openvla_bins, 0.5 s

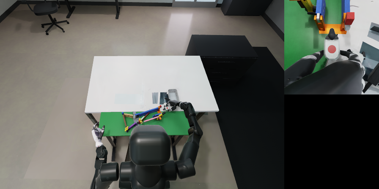R 243 135 1358, -48 64 60, -36 -76 53, 33, tips 2 88 168, 2 139 186, -10 96 122, -27 101 119, -48 106 117. L -330 241 1138, 46 -88 10, -86 -41 31, 51, tips -5 92 166, -4 159 173, 7 110 114, 24 113 115, 42 111 114. Camera 1249, 1 -56 -83

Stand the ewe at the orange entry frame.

114 134 128 128 127 128 0 128 128 128 128 128 128 128 128 128 128 128 128 128 128 128 128 128 128 128 128 128 152 128 128 128 128 128 128 128 128 128 128 128 128 128 128 128
